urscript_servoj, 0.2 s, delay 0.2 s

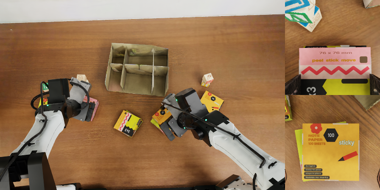R joints 27 77 42 -28 -6 -11, 261 -90 79, 33 28 -90, 65 -76 0, 100. L joints 4 89 45 -22 10 23, 330 242 49, 41 -16 -90, -36 -93 0, 77. Camera 32 33 899, 37 -2 -93, -3 -100 1
servoj([0.4735, 1.3436, 0.7341, -0.4961, -0.0960, -0.1906]) # right
rq_move(0) # right
servoj([0.0658, 1.5504, 0.7783, -0.3850, 0.1823, 0.4065]) # left
rq_move(58) # left

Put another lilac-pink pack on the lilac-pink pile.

servoj([0.4940, 1.4589, 0.7221, -0.3945, -0.0864, -0.1750]) # right
rq_move(1) # right
servoj([0.0636, 1.5211, 0.8091, -0.4185, 0.1780, 0.4065]) # left
rq_move(1) # left
